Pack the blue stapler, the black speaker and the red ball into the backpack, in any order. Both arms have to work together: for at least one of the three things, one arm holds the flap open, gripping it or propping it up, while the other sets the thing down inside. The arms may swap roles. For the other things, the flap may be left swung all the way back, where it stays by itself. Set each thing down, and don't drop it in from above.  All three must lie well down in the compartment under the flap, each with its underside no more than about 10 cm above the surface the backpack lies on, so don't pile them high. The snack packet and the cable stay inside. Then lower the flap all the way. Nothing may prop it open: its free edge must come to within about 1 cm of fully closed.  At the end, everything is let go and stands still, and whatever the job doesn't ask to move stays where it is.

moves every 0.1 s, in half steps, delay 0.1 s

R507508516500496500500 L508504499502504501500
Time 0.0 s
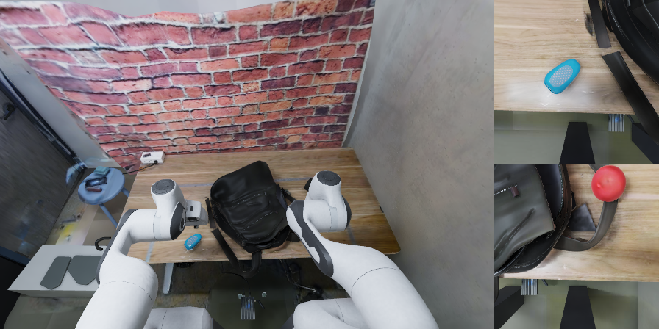C550 R561711356499600500600501506079e567626242 L435711350499600500600501507079e443627234

R515516531500492500500 L516508500503508505500
R527526552500488500500 L531516497506516508500
R531528560500486500500 L539520497509522511500
R529528561500486500500 L548522496511526512500
R529528559498486499500 L547524498511526512500
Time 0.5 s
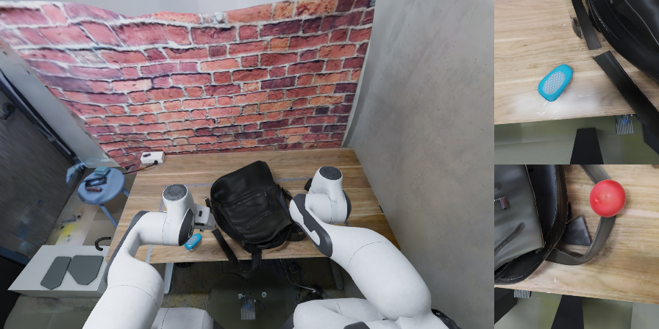C550 R566716366499600500599501516078e568623254 L442714350493600506599508493078e442627233

R529528559500486500500 L548524499510526513496
R531528560500486500500 L547524498511528515500
R529530559500486500500 L549524497512528513500
R526530559500486500500 L548524496511526512500
R526530559500486500500 L547524498511526512500
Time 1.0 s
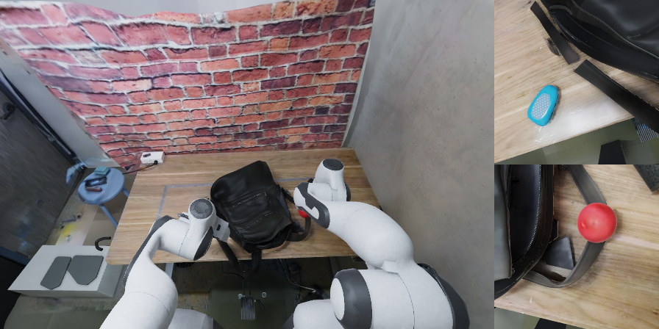C550 R573723381499600500596501529078e568620274 L455720349484597518593521469071e442628231

R526530559500486500500 L550524500510526513500
R526532559500486500500 L551526499511526512500
R526534559500486500500 L549526497511526512500
R527536557500486500500 L548524499511528512500
R527536557500486500500 L548526499510526513500
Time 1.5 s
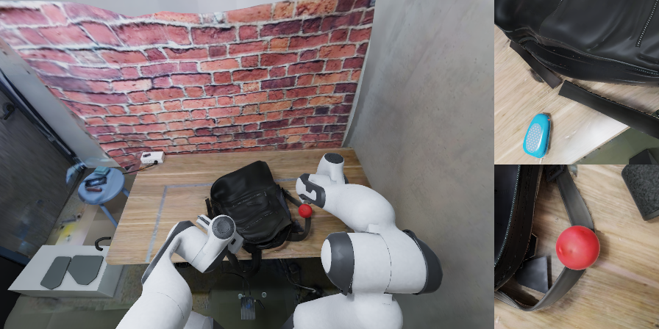C550 R580732395500600500591500541078e568623292 L468726349479592532578535449071e443627233

R526536556499484502500 L551526501510526513496
R527536555499484502500 L550524500511526512500
R527538555502486501500 L548522502511526512500
R527540555502486501500 L547524500511526512500
R524540555500486500500 L550526500511526512500
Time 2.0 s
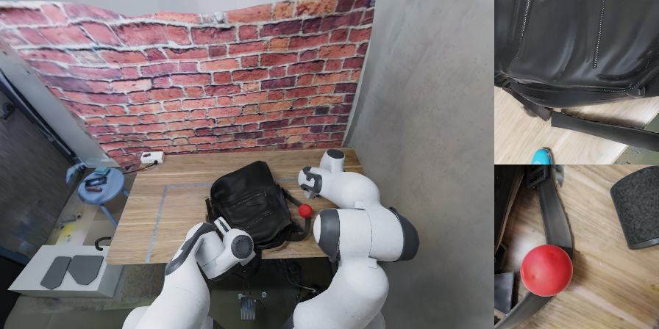C550 R587741409500600500585501553078e568629309 L481732348479586546558549435064e450626237

R524540555500486500500 L551524501511526512500
R524540555500486500500 L551524501511526515500
R524542552500486500500 L551524501511526512500e547504522
R526542553500486500500 L550524500511526512500e548506520
R523542553499486502500 L548524502509526511500
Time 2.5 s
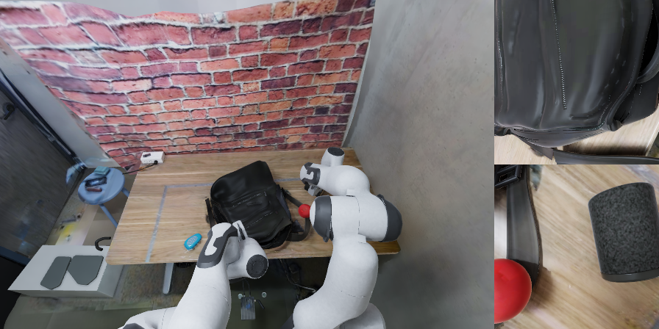C550 R594752422500600500577500564078e570638324 L494738347482579559534561429064e461627241

R514524533499492502500 L529514503506514505500
R512520529499494502500 L517508501503508503500
R512518529502492501500 L510504501502508504500
R516528534500492500500 L516506500505508504500
R512522520 L509504502
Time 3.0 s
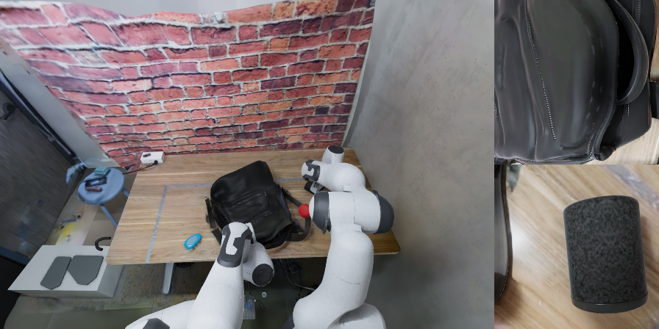C550 R599760432500600500571500571078e573646332 L501742347486575565520566428064e469629242

R506512515500496500500 L507504501502504501500
R506508515500494500500 L510504501502506501500e506500508
R507512514 L509502502
R505512510 L509504502502502501500
R504506508499498502500 L510506501500504503500
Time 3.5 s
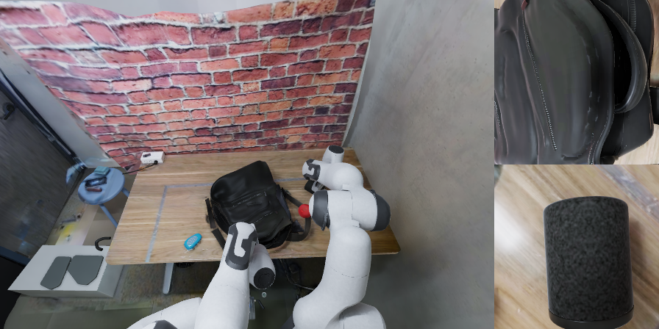C550 R600762435500600500569500573078e574650336 L503742347487573567517568429064e472630242

R505508512499496502500 L513506500502506504500
R507512514 L514504502503506503500
R505512512500496500500 L512504502503506500500
R504510511 L511506499502506501500
R504506508 L506504502
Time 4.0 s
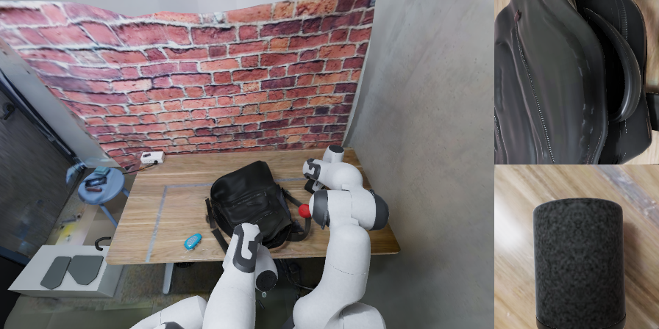C550 R601764437500600499567501575078e575653338 L506744347489572568512569429064e475632241

R503504503 L504500501
hold
hold
hold
R488512508500498500500 L508514506503500500500
R479522516500496500500 L515526516
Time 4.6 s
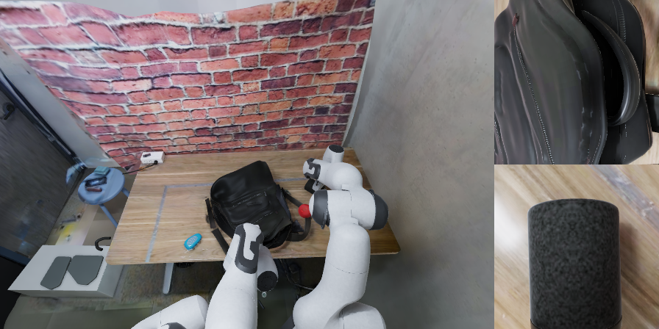C550 R601764438500600499566501575078e575654339 L506744347489572569511569429064e478634241

R475534521 L525542526506500500500
R480536520501498498500 L529548530507500501500
R488526514 L531552529507500501500
R495516509 L532554527507500501500
R498512506 L521540531
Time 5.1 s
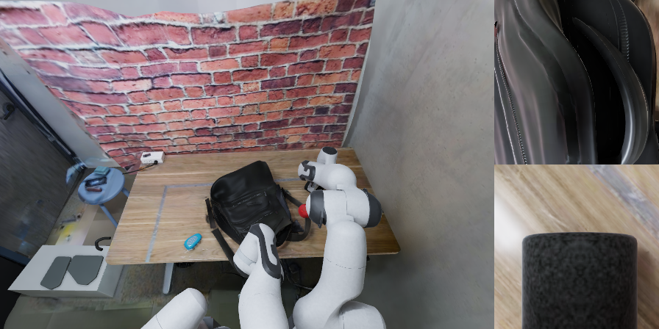C550 R596771442500600499564501577078e574659342 L513756354488568573510574433064e497649242

R498512506 L508530533
R496514505 L497516534
R496514505 L493510533
R496514505 L493500523500500500496
R496514507 L496492515
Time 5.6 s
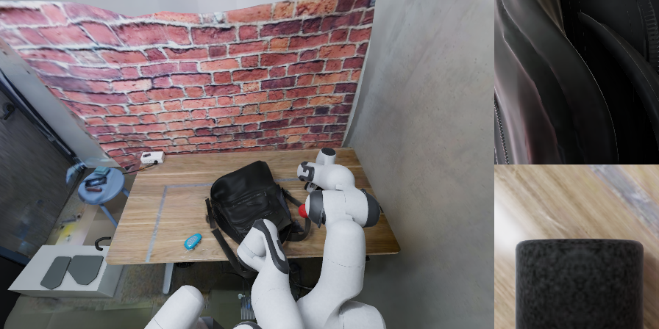C550 R595774442500600499564501577078e574661343 L513760361488567573510574434064e506657246

R498510506 L499476504500500500495
R499504504 L500468500
R499502502500500500495 L498456496
R500502500500500500495 L498448496
R500502500500500500494 L497438500500500500495
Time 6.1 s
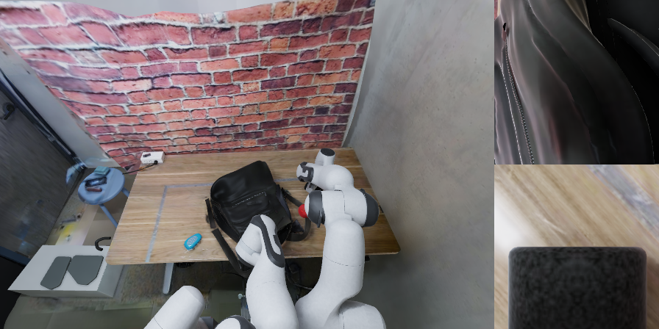C550 R595775443500600500564500577073e574662344 L513752363488567573511574434058e500649248

R500502500500500500494 L496436505500500500495
R500502500500500500495 L494438508500500500495
R500502500500500500495 L492440512500500500496
R500502500500500500507 L493440515500498500495
L492440519500496500495
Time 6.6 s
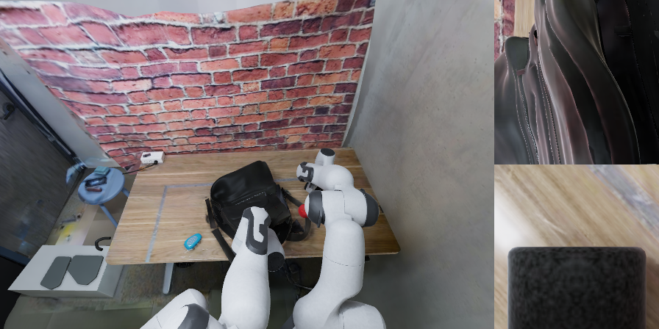C550 R595775443500600500564500577070e574662344 L512736365488567573511574434045e483634250

R500484500 L489442525499494502496
R500466500500502500500 L490444528500494500500
R500438500500510500500 L488446532500494500495
R501424498500516500500 L487448534497494500500
R498424496498516499500 L487456537493492499496
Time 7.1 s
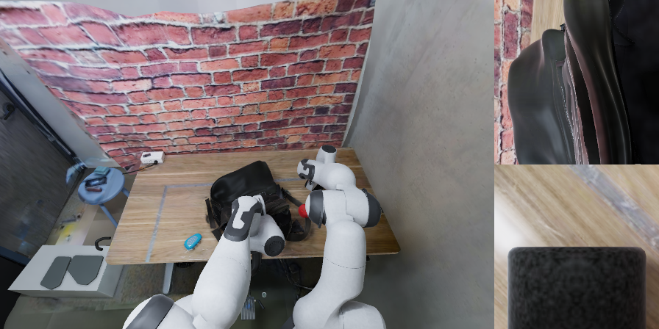C550 R595767443499600500568500573070e574658342 L509722372484567573515574435034e470627254

R495428493498518499500 L488462539488494498500
R490434481500520500500 L485466545478494495495
R487438466500520500500 L484468547471494491500
R481456448500520500500 L483470551467494490500
R475466442500520500500 L483470551468494491500
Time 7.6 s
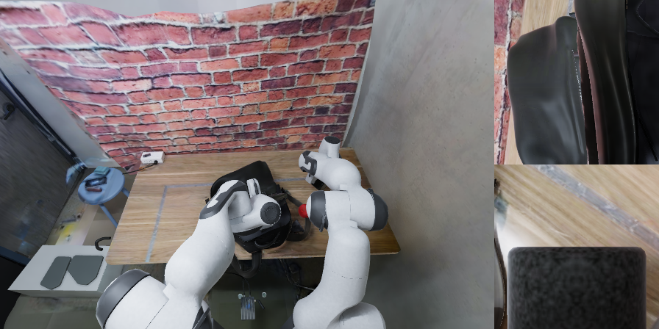C550 R593751439499600499580501561070e571648334 L504713383483579559523561424028e458622265

R472478437501518498500 L484476550467494490495
R473480436501516498500 L484478552467494490495
R476480435501516498500 L483484557468498488494
R475480437501518498500 L486484556468500488500
R478480442501516498500 L489490543472500490500
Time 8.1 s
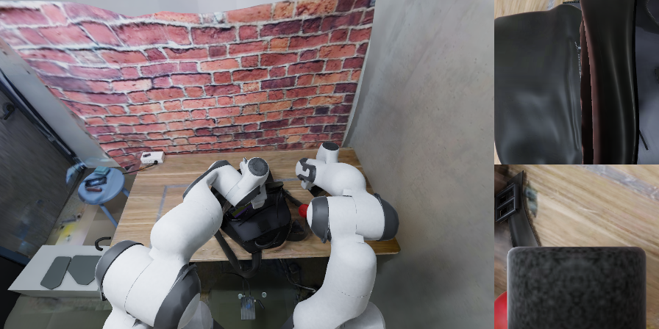C550 R586745421499600499589501545070e568636321 L499708398490595529531531410020e450622282

R479484451501512498500 L493492530480500493500
R485486461500510500500 L497494519488500495500
R494492479500506500500 L501494508494500498500
R496492483503506500500 L498494509494500498500
R493492484503506500500 L498496509493500496500
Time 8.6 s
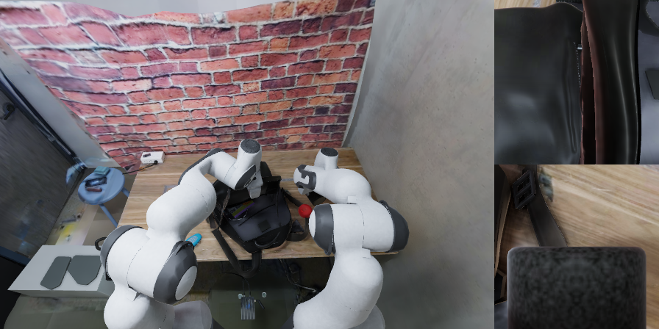C550 R582743413499600499593501538070e567630313 L497707403493598517532519407020e447624292

R491492482 L499496510495500496500
R495492488500504500500 L498496512494500498500
R498492490 L497496510493500496500
R496492486500504500500 L498496514488500495496
R493490484 L497496516491500495500
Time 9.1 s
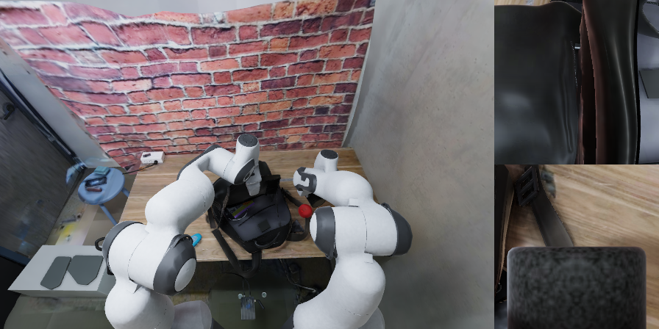C550 R581743409499600499594501535070e566629310 L497707405495599511533512406020e446625295

R494492485501504498500 L497496513491500495500
R496494486 L498496512493500496500
R498494493 L499496507
R500494497 L500496506
R500496500
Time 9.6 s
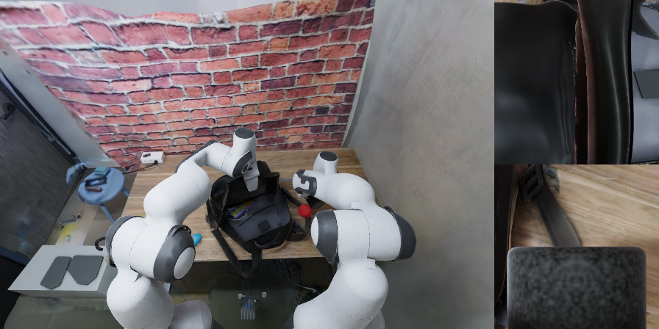C550 R580742406500600500594501534070e566628307 L496707407498600504533505406013e444627301

R500496500
R500496500
R500496500
R500496500
R500496500
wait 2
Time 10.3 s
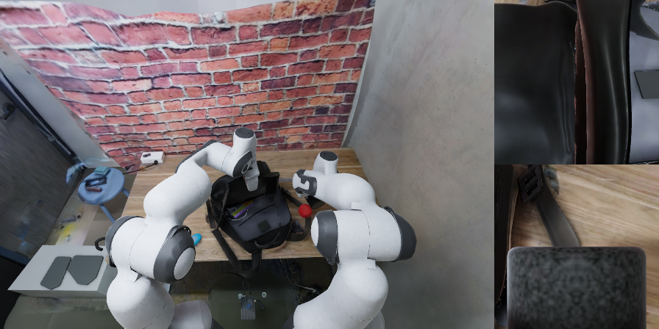C550 R580742407500600500594500533070e566627307 L496707407498600505533505406013e444627300

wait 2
R481498494 L500502500500500500495
R465498489 L500502500500500500495
R443498483 L500504500500500500495
R440500481 L501504498500500500495
R440500481 L501504498500500500495
R440500481 L501504498500500500495
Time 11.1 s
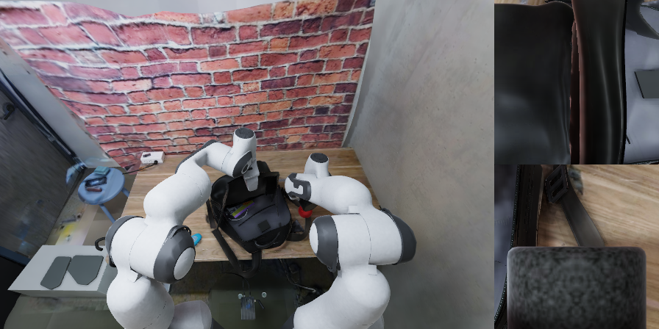C550 R568741403500600500594500533070e564626304 L496707407498600505532505406008e444627300

R439498482 L501504498500500500507
R437498481 L501504498
R439498482 L501504498
R439498482 L501504498
R439500482 L501504498
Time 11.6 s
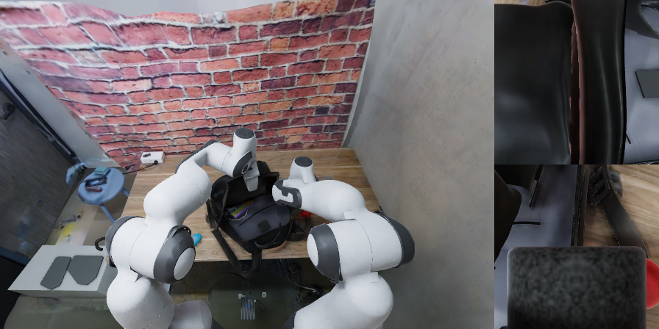C550 R552741398500600500594500533070e562625300 L496707407498600505532506406007e444627300

R440500481
R440500481
R439500482
R449518486
R461538488
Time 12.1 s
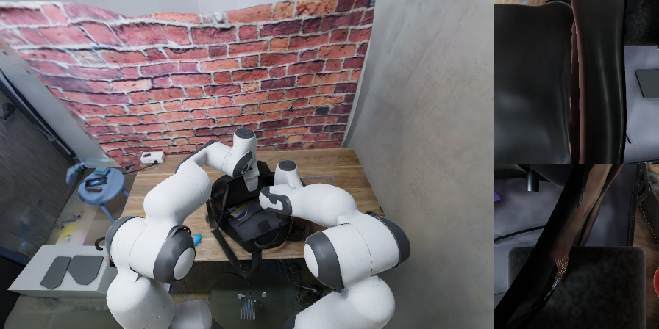C550 R536741393500600500594500533070e559624298 L496707407498600505532506406007e444627300

R484560497
R495566503
R500540506
R500532503
R500530503
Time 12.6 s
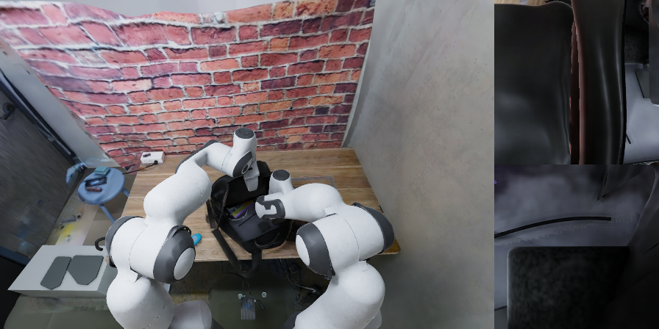C550 R532753392500600500594500533070e556627306 L496707407498600505532506406007e444627300

R500542503
R500528503
R499514504
R499510502
R499518502
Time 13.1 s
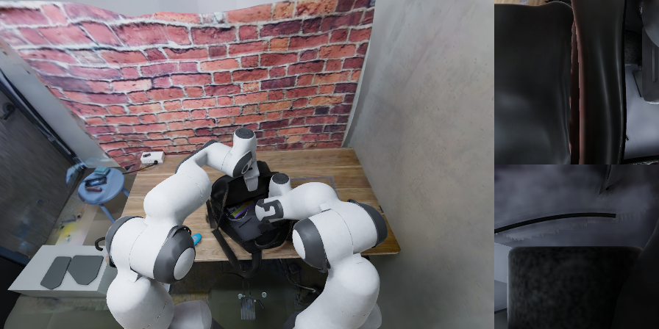C550 R533759392500600500594500533070e555629309 L496707407498600505532506406007e444627300

R499520502
R499516502
R499514502
R497516503
R497518503
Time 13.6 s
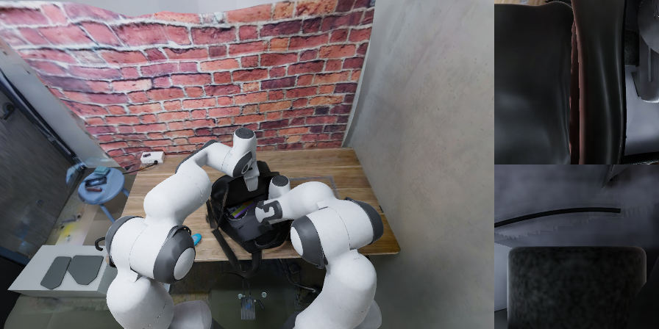C550 R533763392500600500594500533070e554631312 L496707407498600505532506406007e444627300

R497514503499502502514
R499510502499502502509
R499506502499500502508
R499504502
hold
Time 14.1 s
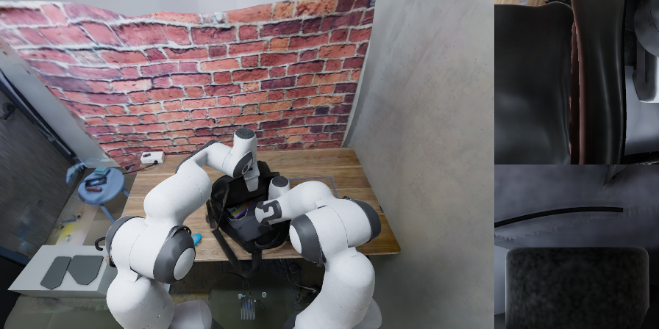C550 R532764392500600500594500533077e554631313 L496707407498600505532506406007e444627300

R500504500
R500504500
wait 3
R499496502
R500488500
R500474500 L498502499498500499514
R501466498 L498504499498500499512
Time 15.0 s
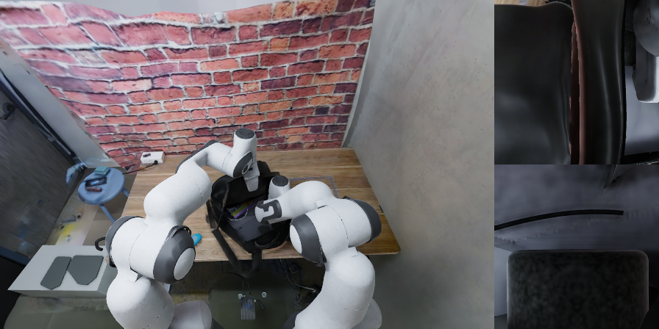C550 R532763392499600500594501533077e554631313 L496707407498600505532506406009e444628301

R503462497 L494498519496500499511
R501464496 L489490541494500498500
R503464497 L481494560491500498509
R504464498 L477502567494502498509
R511466499 L480508567497502500513
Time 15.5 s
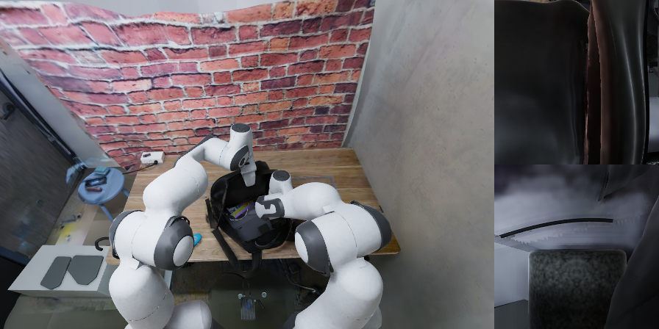C550 R532754392499600500594501533077e556628306 L493709415500600500533500406025e442632308

R518466500 L481510565500500500509
R524472502 L481518563502500501513
R527476502 L480522561502502501509
R531486503 L482526558499502502513
R536488504 L482528555499500502509
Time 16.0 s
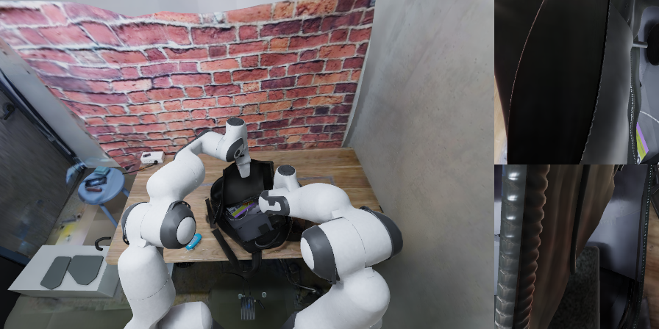C550 R537747393499600499594501533077e558626302 L488715430500600500533500406042e439641322

R537492505 L484524547500500503510
R536492504 L488518539502502501506
R534494503 L495480522502502501505
R534494503 L497450510
R536496504 L491428495
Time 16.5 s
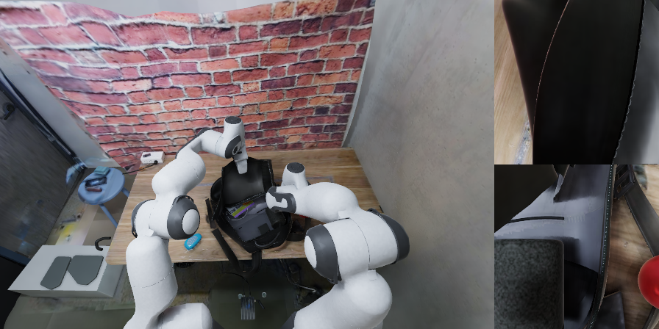C550 R547745395499600499594501533077e560625301 L485719439500600500533500406051e439649329

R535496506 L486426488
R535500506 L467456474498496499500
R535502506 L453480463498492499500e489454454
R535506506 L445500453500492500505e490450444
R533508510 L449502455502496501505
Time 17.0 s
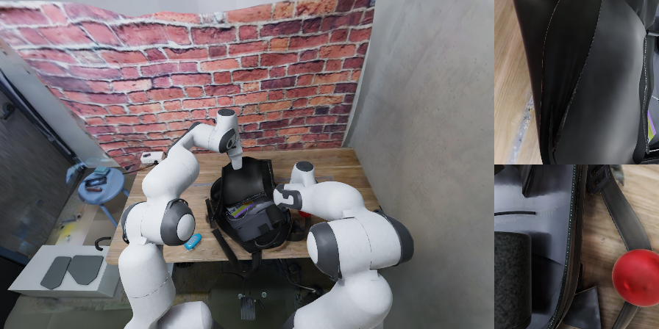C550 R557745396499600499594501533077e562625302 L476708432500600499537499407052e437640320

R525508508500494500500 L451502453500496500506
R519508506500488500500 L448502456501494498500
R516506503500484500500 L447502455503494500505
R517508504502482501500 L451500453502494501500
R520510507502482501500 L452504454500494500505
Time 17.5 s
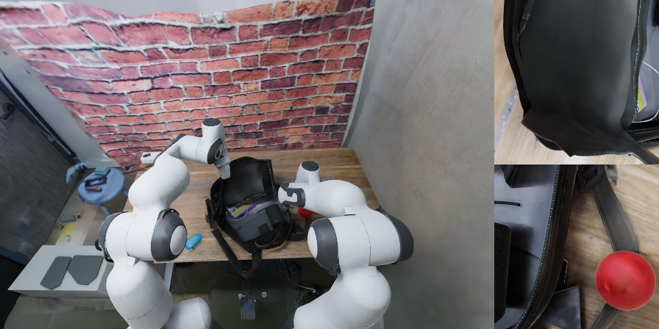C550 R562747398500600499591501542077e563626304 L464710421499600499542500409055e436631308

R519512506500482500500 L451504459501494498500
R517512504500482500500 L451510456501494498505
R517510504501482498500 L455512454503494500500
R519512506501482498500 L457516455503494500505
R519514506500480500500 L458520457503494500505
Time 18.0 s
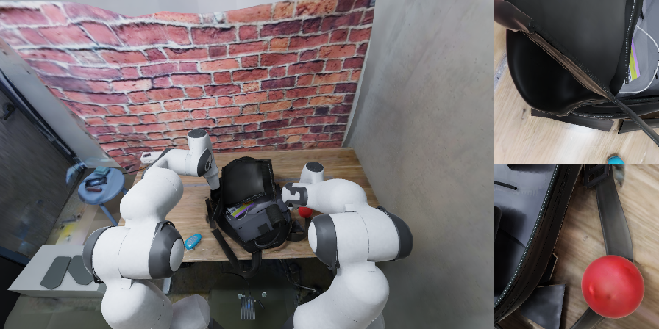C550 R567750399500600500582501557077e564627306 L452714409500600499548500412058e437626296

R519516506500480500500 L458526457500494500506
R517514504500482500500 L462528458500494500500
R515514504500482500500 L465530460501494498505
R516516506500480500500 L465532460503494500500
R518516507500480500500 L468538460503496500505
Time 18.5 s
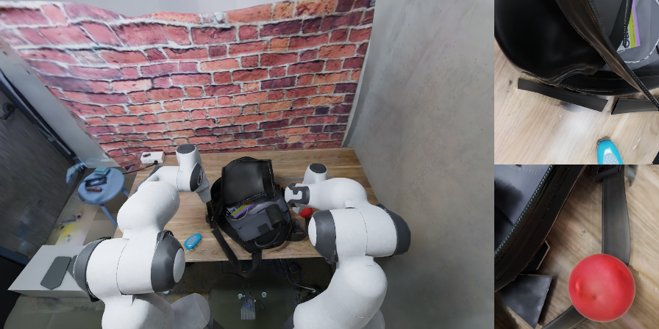C550 R571753400500600499570501571077e565629309 L441723398500600499554499416063e439623289

R516516506500482500500 L473540461502496501500
R515516504502482501500 L477542465503494500505
R515516504502480501500 L477544468503494500500
R517518504500482500500 L477546468501494498505
R516516506500482500500 L477548468500494500500
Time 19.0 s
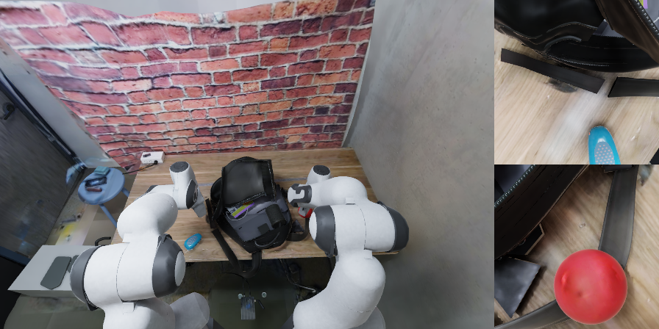C550 R576758401500600499556501583077e567631313 L435736387500600499559499419066e440622286

R515514507500482500500 L481548470502494501505
R515514504500484500500 L482550472502494501500
R512512505500486500500 L481548470502494501505
R509510505501488498500 L476548472502494501500
R507508504501492498500 L478550471503496500505
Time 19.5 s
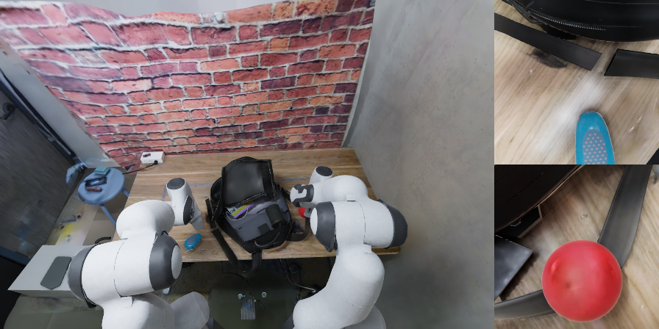C550 R579761402500600499543501590077e568632316 L430749377500600499564499424069e437623289

R507506501500494500500 L481550470503496500500
R506504500500494500500 L478550471502494501505
R506504502500494500500 L476550472502494501505
R503506503500494500500 L478546476500494500505
R503506503 L481538479
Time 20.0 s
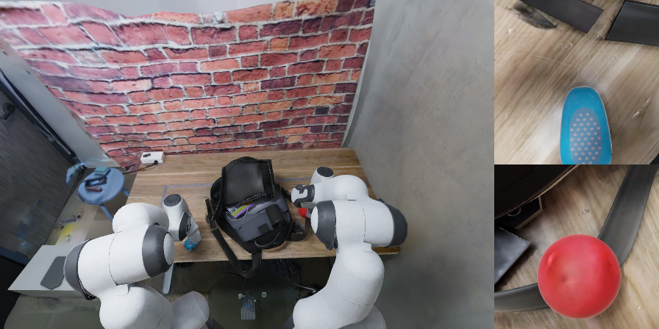C550 R581762403500600499538501593077e569633317 L425764368500600499569499427072e432625294

R504504501500496500500 L486528486502498501500
L491514498
R504502501500496500500 L491512498
R504504501 L491512498502498501500
R504504501500496500500 L493512496
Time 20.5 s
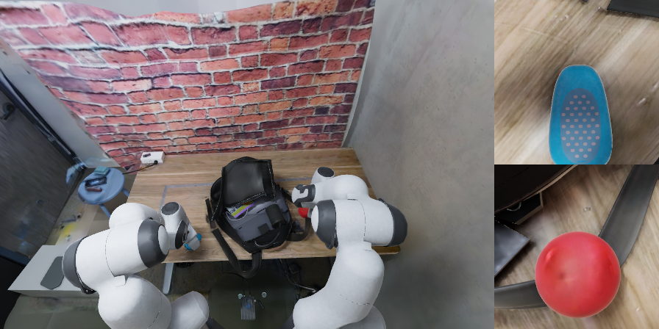C550 R581763403500600499534501594077e570634318 L422770364500600499571499429073e427627298

R503504503500494500500 L496510499
R503504503501494498500 L493506502
R506506502501494498500 L492506501499500502505
R507506501500494500500 L493510499500498500505
R506506500 L493508499
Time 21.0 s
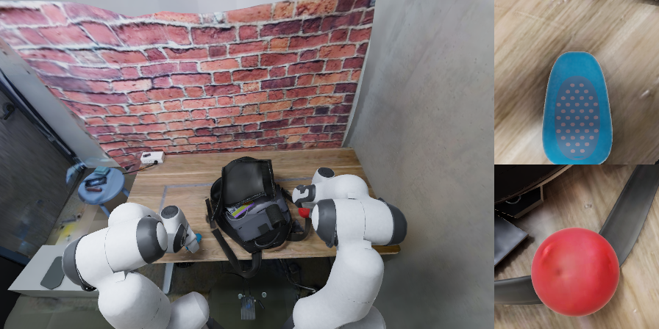C550 R582764403500600499530501596077e570634319 L421773361500600499572499430074e426628300

R504504501500496500500 L493510499
L493504502
L496500507
L498496509
L496496507
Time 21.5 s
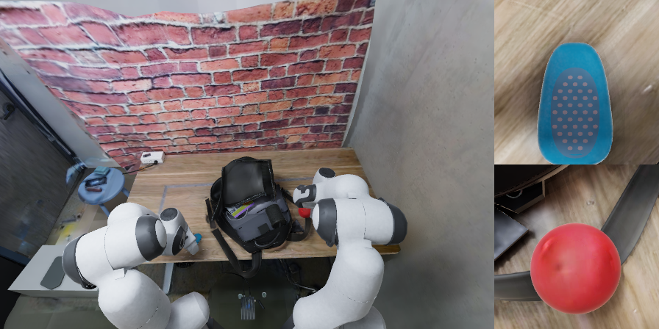C550 R583765403500600499527501596077e571635319 L421775360501600500572499431075e425629301

L496496507
L496496507
L496496507
L496496507
L497498503
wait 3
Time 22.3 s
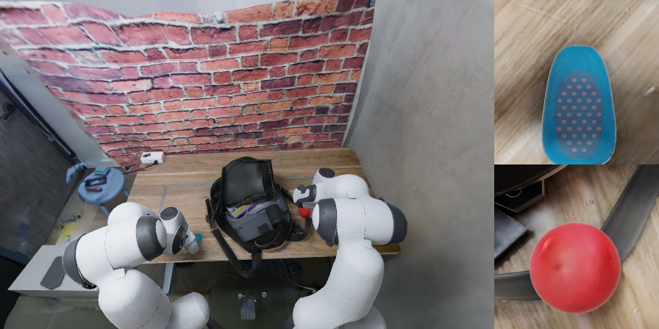C550 R583765403500600499527501596077e570635320 L420775361500600500572500430075e425630302

R487508502 L505508507
R476516506 L512516513
R464528509 L522528521
R463532510 L522534521500498500500
R475536508 L515534516
R488536505 L510532513
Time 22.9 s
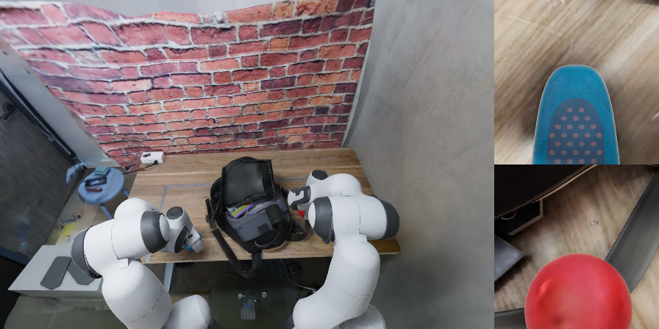C550 R575772405500600499527501596077e569638324 L425781364500600499572499431075e424633308

R500532503 L507530511502500501495
R502528501 L507530511500500500495
R502514501 L506518508500500500495
R502504501 L500506506501498498495
R499498502500500500495 L496498502503498500495
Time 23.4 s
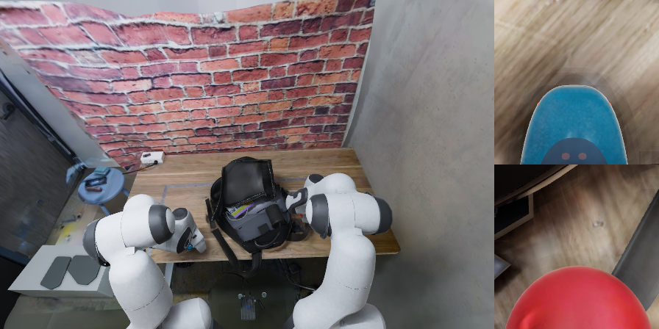C550 R575778405500600499527501596077e569642328 L426786366500600499572500431066e424638315

R500498500500500500495 L500498500500500500495
R498498499500500500495 L501500498500500500495
R501498498500500500495 L502500501500500500495
R501498498500500500495 L500500500500500500495
R500498500500500500495 L500500500500500500495
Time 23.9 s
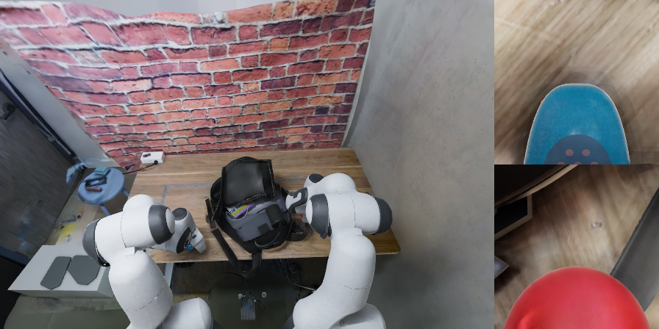C550 R575778405500600500527500596068e569641328 L426786366500600499572500431054e425637314

R498480499500496500495 L500482500500494500495
R498462499500494500495 L502466501500490500495
R503432497500490500507 L521442491500482500507
R504418495499484502500 L540432484500476500500
R506420492497476500500 L560426475500472500500
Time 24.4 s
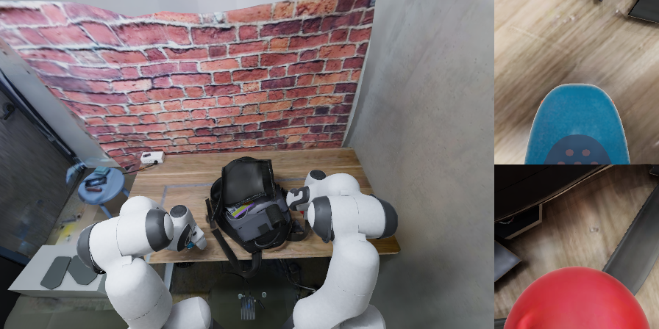C550 R575769406500600500521500598068e569637323 L428778366499600500579500439054e428632307

R509430492497468500500 L563424475500470500500
R511438493500466500500 L564426473498470499500
R512436492500466500500 L564428473500470497500
R511432491500466500500 L565428476501472498500
R509434492499468502500 L562430476500472500500
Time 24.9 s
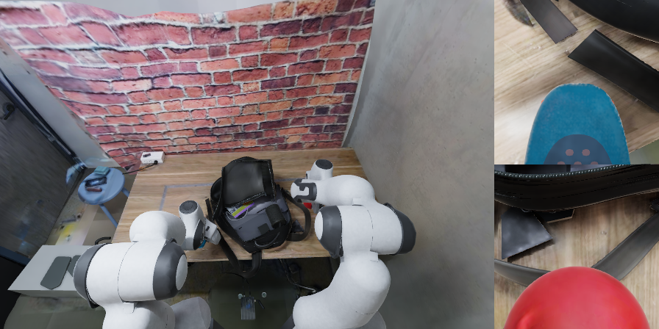C550 R578750405501600500492500600068e570629311 L444759360500600500593500463054e442622284

R508452494499476502500 L545448481499478502500
R505468497499484502500 L532466487498486499500
R500488497499492502500 L512490495500494497500
R498496499 L504498498
hold
